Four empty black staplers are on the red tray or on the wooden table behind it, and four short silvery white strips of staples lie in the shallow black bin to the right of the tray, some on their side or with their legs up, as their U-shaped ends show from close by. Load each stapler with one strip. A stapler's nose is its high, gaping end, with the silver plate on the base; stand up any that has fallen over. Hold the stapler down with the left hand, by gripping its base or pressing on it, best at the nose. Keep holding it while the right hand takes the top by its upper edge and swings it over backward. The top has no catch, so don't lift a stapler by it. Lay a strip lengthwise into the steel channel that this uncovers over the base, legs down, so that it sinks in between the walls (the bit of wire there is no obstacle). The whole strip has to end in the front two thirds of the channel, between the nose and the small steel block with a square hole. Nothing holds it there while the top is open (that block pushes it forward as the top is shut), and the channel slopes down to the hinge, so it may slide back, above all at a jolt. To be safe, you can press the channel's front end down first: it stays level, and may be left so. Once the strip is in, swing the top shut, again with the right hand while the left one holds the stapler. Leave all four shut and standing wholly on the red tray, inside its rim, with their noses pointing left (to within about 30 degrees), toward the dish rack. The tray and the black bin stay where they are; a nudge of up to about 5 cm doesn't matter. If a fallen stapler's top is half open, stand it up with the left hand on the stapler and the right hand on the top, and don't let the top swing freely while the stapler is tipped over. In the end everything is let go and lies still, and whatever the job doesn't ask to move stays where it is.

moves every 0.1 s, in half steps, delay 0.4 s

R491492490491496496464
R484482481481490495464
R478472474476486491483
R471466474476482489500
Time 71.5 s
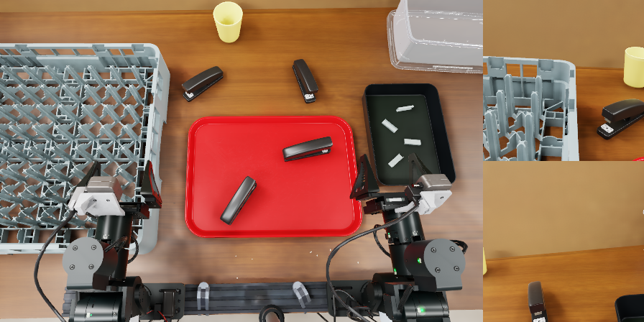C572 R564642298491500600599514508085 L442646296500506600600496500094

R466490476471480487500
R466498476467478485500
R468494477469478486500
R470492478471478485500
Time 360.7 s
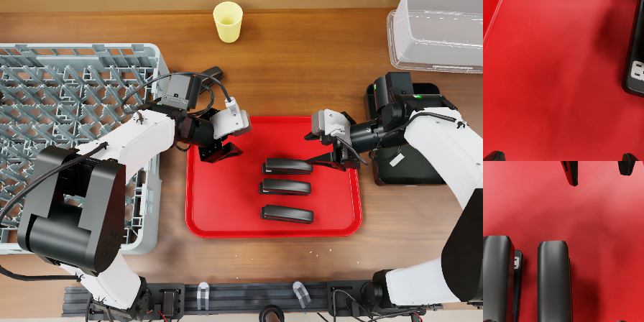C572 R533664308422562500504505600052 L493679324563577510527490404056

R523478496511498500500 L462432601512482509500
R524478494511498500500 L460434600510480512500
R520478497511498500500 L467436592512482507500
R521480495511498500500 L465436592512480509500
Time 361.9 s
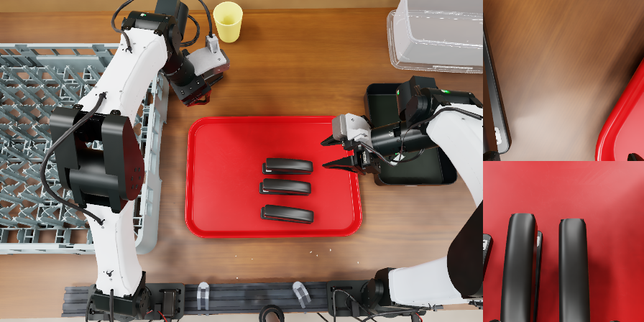C572 R540661305421561498501504600047 L472675352526596511551496414056

R514486492508498497500 L487446551515486495500
R515486493508498497500 L490446550515488493500
R515486495508500497500 L494448545516490491500
R515486495508500497500 L496450533514490492500
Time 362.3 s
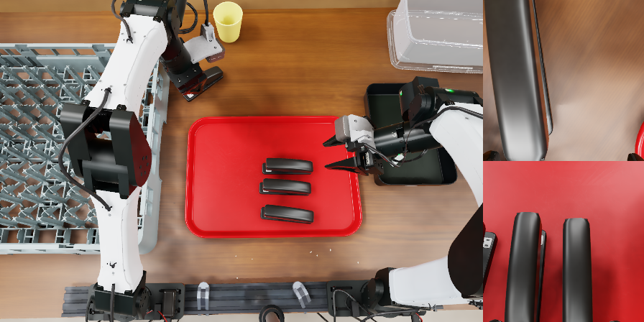C572 R541660304421561497499504600047 L468673356518598510555498417056

R514486492506500496500 L495452524510490491500
R514486492506498496500 L495454518507490492500
R515486495506498496500 L497456520510490491500
R514488497508500497500 L502456524513492488500
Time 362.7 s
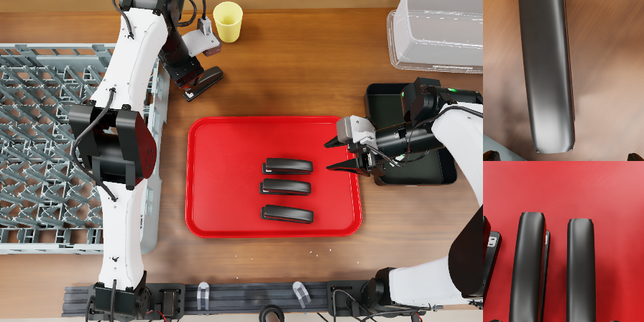C572 R542660303421561496498504600047 L466672358513599509558500418056

R514492497508500497500 L503454527516492487500
R512494496506500496500 L506454528516494485500
R510494495506500496500 L507456526516494485500
R510494495504500495500 L507456526516494485500
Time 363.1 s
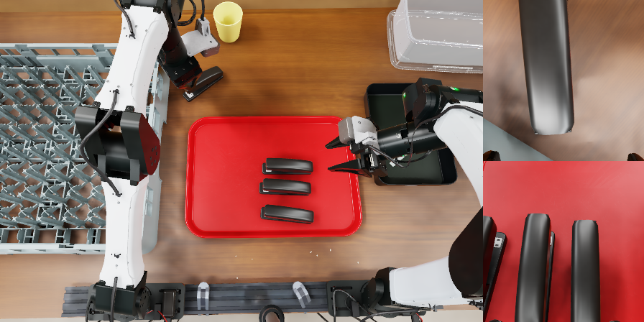C572 R542659302420560495497504600047 L464672357509599505559498419056

R508494495 L507458522515494484500
R506496496 L509458521515494484500
L511464515511496487500
L513466511511500489500
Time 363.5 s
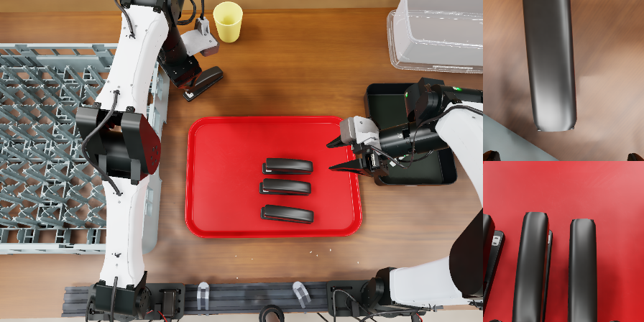C572 R543658302421561496497503600047 L464672357509599505560499420056

L511470506509500493500
L506478502506502496500
L501484496
L500494496
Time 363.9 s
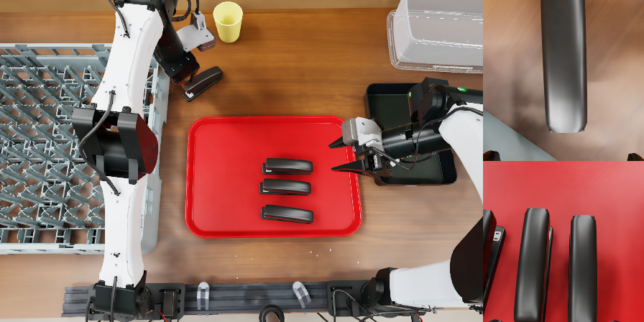C572 R543658302422562497497502600047 L464670360514599509562499421056

L498504495
L498506495
L497506497
L497506497
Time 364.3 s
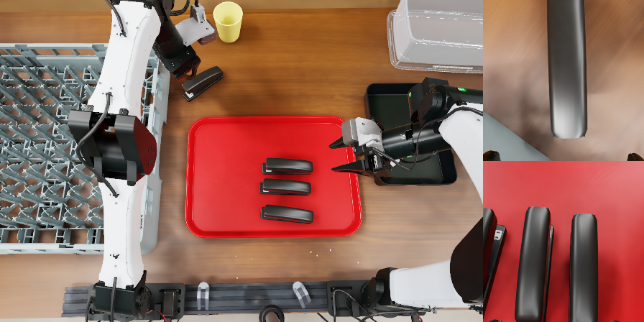C572 R543658302422562497497502600047 L465666361516598513562500421056

L499504497
L499504497
hold
hold
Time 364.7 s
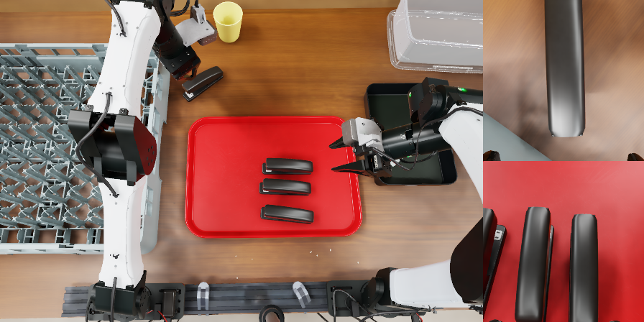C572 R543658302422562497497502600047 L465667360516598512562500421056

hold
hold
hold
hold
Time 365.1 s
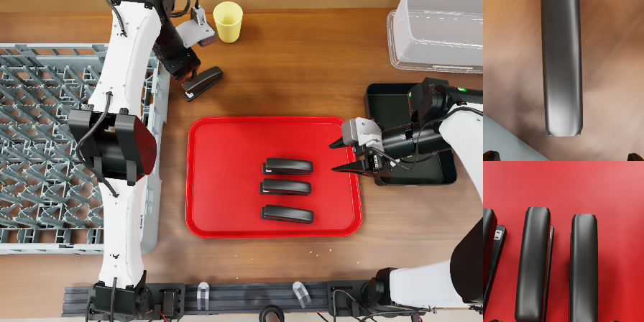C572 R543658302422562497497502600047 L465667360516598511562499421056

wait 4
L505528498495498502500
L511556493490498503500
L518576498491498501500
L520582503493496502500
L525580507496496500500
L529578507496496500500
L527572502493496502500
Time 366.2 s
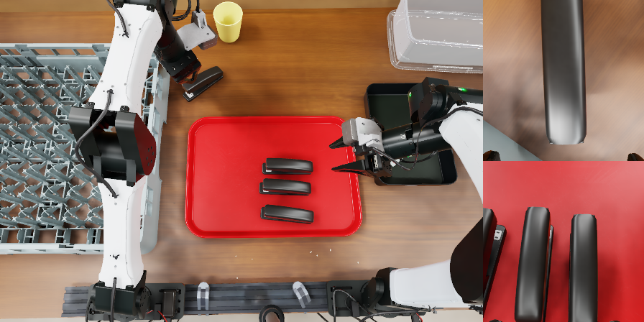C572 R543658302422562497497502600047 L465674360515598510561498421056

L523574500491496501500
L519580501489494500500
L517590496487494501500
L516590491487496501500
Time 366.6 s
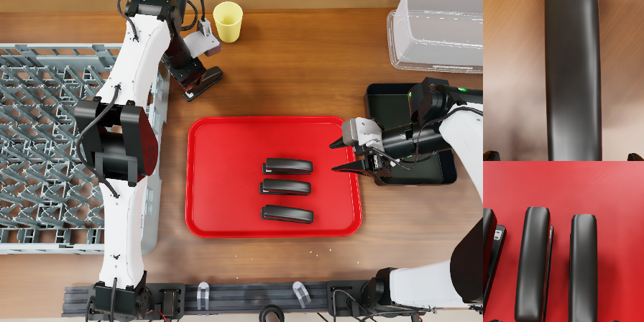C572 R543658302422562497497502600047 L467680363516598514562501421056

L517580489487496501500
L516574491487498501500
L515572493489498502500
L515570499491498501500
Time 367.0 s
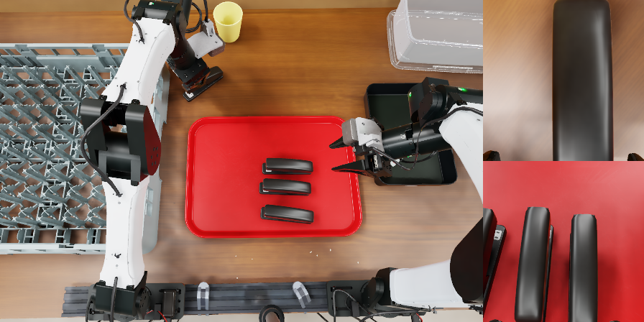C572 R543658302422562497497502600047 L469684366516597516563502422056

L516564502493496502500
L516562497491496501500
L515558495491498501500
L514552492491498501500
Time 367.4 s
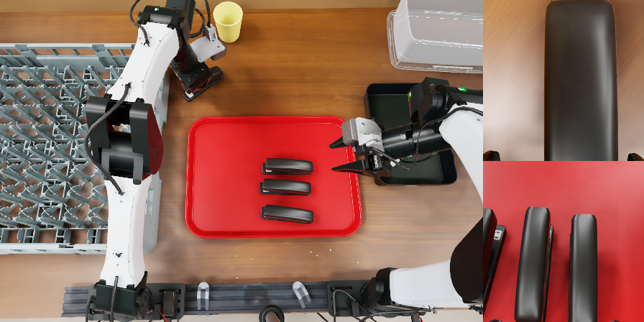C572 R543658302422562497497502600047 L469688367516598516563502423056

L512548492491498501500
L511550489489498502500
L511550489489498502500
L510542491491498501500
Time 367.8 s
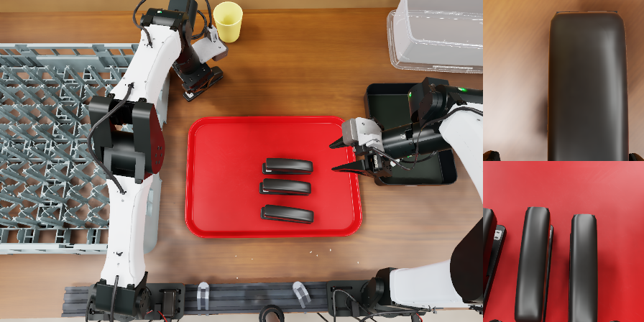C572 R543658302422562497497502600047 L470689367516597516564503423056

L506520496
L503506499
L504506501
L502506501
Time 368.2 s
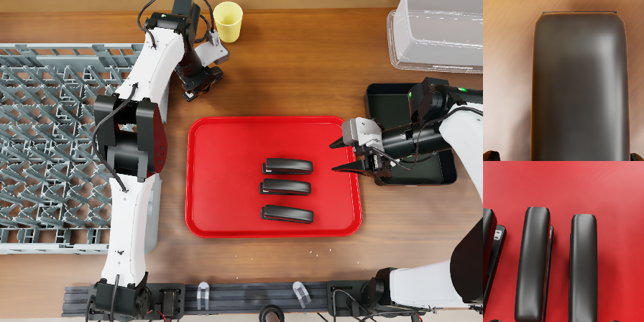C572 R543658302422562497497502600047 L471695366515598513564500423056

L501506498
L500506496
L500506496
L500506496
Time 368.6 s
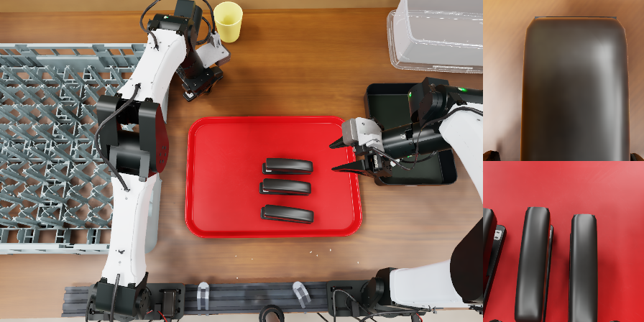C572 R543658302422562497497502600047 L471695367515598513564500424056

L500506496
L500506496
L500506496
R520498497501518498509 L500506496497500501460
R543494495500534496509 L500506496497500501460
R550496487495540496505 L497476501502500501464
R543504482489540496500 L496446505506500500472
R539514483486536497500 L498416512513500499472
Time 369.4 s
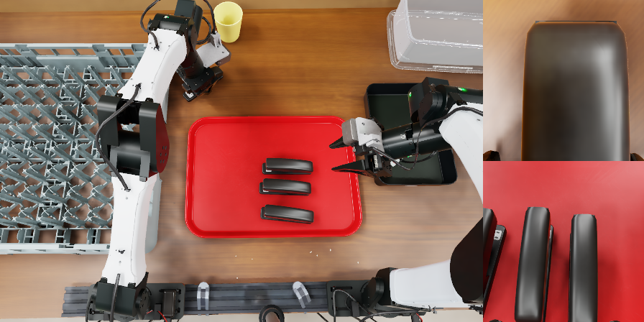C572 R546656303422563502502499600053 L472695366516598513564499423032

R525516484485526499500 L500416517515500499472
R516520485485518499500 L509394505515504499490
R511522487488514498500 L517368496513508499490
R511522487488512498500 L524352492516510497490
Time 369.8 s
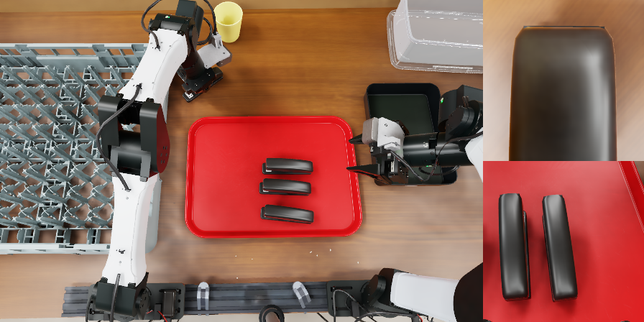C572 R553653302425564518520496598055 L472695365515598511564498423029

R507522488490508498500 L520360514526508495490
R507522488490508498500 L531364508526514495490
R509522488490510498500 L539366487521518495490
R511520489490512498500 L553366473519526494490
